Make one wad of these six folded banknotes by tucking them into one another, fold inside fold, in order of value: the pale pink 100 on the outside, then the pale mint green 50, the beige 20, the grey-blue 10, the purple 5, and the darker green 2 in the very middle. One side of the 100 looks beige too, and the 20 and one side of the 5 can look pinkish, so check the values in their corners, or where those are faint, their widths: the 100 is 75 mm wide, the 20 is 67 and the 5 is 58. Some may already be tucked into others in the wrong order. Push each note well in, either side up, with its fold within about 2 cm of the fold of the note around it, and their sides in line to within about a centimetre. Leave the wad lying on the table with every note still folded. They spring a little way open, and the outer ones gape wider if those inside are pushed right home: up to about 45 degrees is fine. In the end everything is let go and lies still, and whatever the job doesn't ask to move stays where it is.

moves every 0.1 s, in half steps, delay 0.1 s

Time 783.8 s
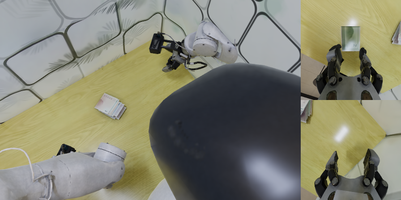C570 R515743382452587512524500597083e613675335 L452739283466593512536501593051e429620250

L553496533498502496500
L561492542
L540494530501504498500
L541496529
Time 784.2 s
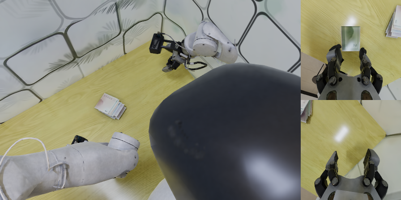C570 R515743382452587512524500597083e613675335 L462738290468594512537501593051e433621256

L551496532498502496500
L562494541499504494500
L540494530
L541498529500502497500
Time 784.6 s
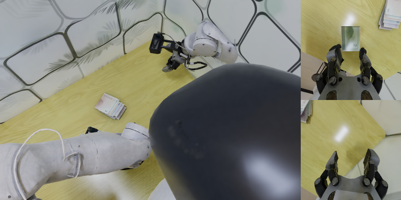C570 R515743382452587512524500597083e613675335 L472737296471595512538500592051e439623262

L552500535
L562500541500504497500
L540500527e519518518
L540504527500502497500e519522518
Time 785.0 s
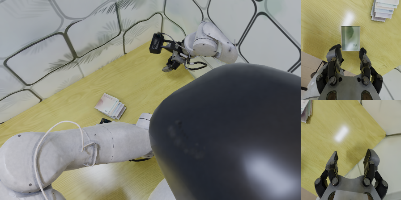C570 R515743382452587512524500597083e613675335 L482737302473596511540501592051e446625268

L553510533498500496500
L564510539498502496500
L540506527
L538506529500502497500
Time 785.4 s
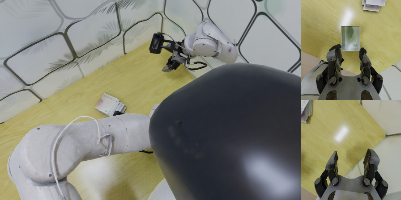C570 R515743382452587512524500597083e613675335 L492738308475596510541501591051e452629272

L549510538500502497500
L556512538498504496500
L525520542498506496500
L496526549500508497500
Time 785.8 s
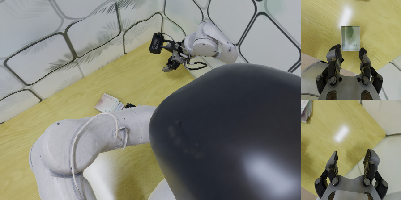C570 R515743382452587512524500597083e613675335 L501741315478597510544501590051e459633276

L487518531
L480516518
L475518515500504500500
L469518516
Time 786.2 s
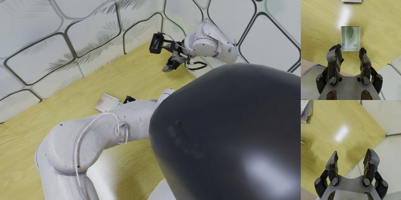C570 R515743382452587512524500597083e613675335 L499744321479597511547500588051e459637276

L474516510500502500500
L480512509e504492501
L482510506e510488503
L483504512502502504500
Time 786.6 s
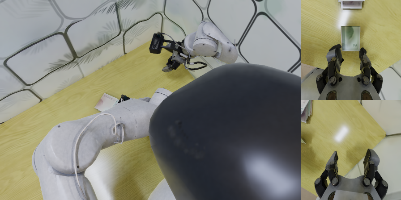C570 R515743382452587512524500597083e613675335 L495748322480597511549500587051e458638276

L484506510
L489508507
L488510505
L489508504
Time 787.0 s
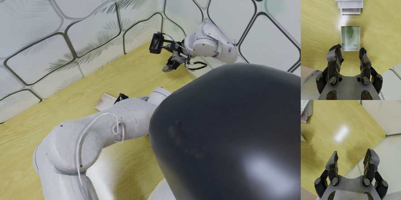C570 R515743382452587512524500597083e613675335 L493749324479597512549500587051e459638276

L493504502e507488504
L494500501e507486504
L493496505
L496498502
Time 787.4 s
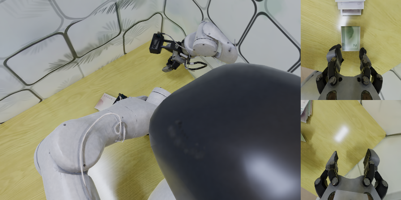C570 R515743382452587512524500597083e613675335 L492750324479597511549500587051e460637276

hold
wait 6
L495506503
L489512507
L477520512
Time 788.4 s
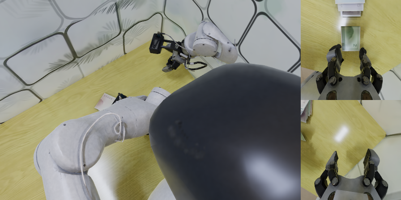C570 R515743382452587512524500597083e613675335 L492750325479597512550500587051e460637276

L468526517
L458524523
L454518524
L469510516e504496501
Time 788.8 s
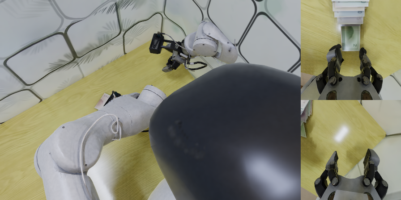C570 R515743382452587512524500597083e613675335 L485754329479597512550500587051e459640276

L473506514e507492504
L472502518
L468500520
L482500509
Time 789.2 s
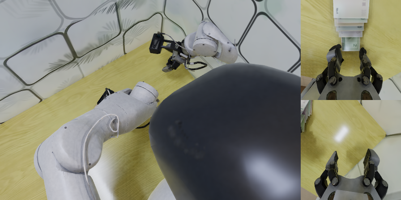C570 R515743382452587512524500597083e613675335 L479756332479597512550500587051e459640276

L486502507
L485502509
L482502509e507492504
L485502506e510490503
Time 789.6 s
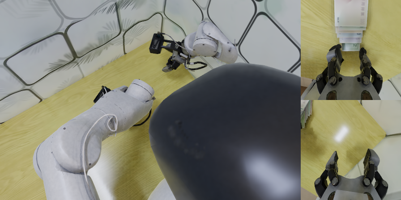C570 R515743382452587512524500597083e613675335 L477756333479597511549500587051e459640276

L485498509
L487498510
L487498510
L491500505
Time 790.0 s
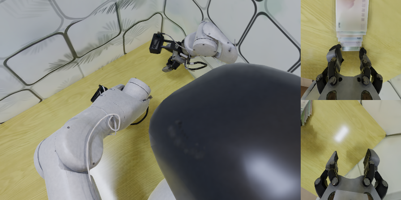C570 R515743382452587512524500597083e613675335 L474756335479597512549500587051e460639276

L495500503
hold
hold
hold
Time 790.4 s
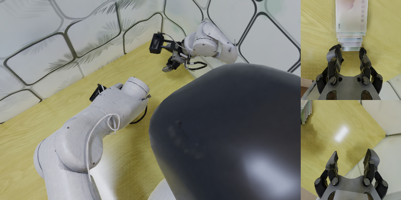C570 R515743382452587512524500597083e613675335 L473756335479597512549500587051e460640276

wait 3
L500500500500502500519
L500500500500500500519
L504498498500500500513
L505496497
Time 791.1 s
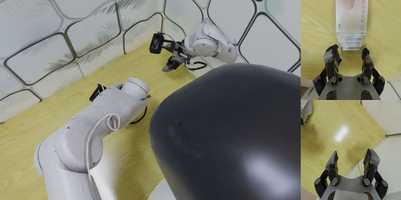C570 R515743382452587512524500597083e613675335 L473756335479597512549500587067e460639276

L516482493
L522466489
L523444491
L520430491
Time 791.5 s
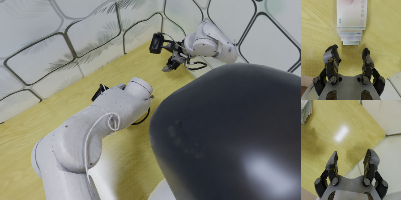C570 R515743382452587512524500597083e613675335 L476751333479597511549501587069e459636276

L513438497
L506454499e507452495
L501476498e510470498
L499490502
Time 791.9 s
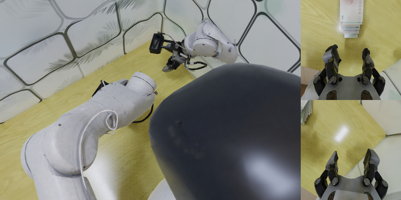C570 R515743382452587512524500597083e613675335 L478741332479597511549500587069e459627275

hold
hold
hold
hold
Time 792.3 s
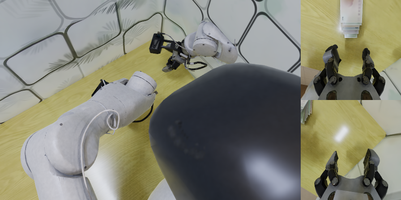C570 R515743382452587512524500597083e613675335 L478740332479597512550500587069e460626275

hold
hold
hold
hold
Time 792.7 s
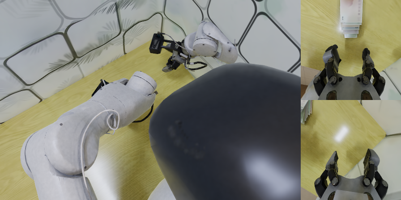C570 R515743382452587512524500597083e613675335 L478740332479597512550500587069e460625275

hold
hold
hold
hold
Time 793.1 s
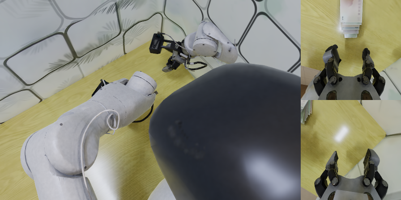C570 R515743382452587512524500597083e613675335 L478740332479597512550500587069e460625275

done
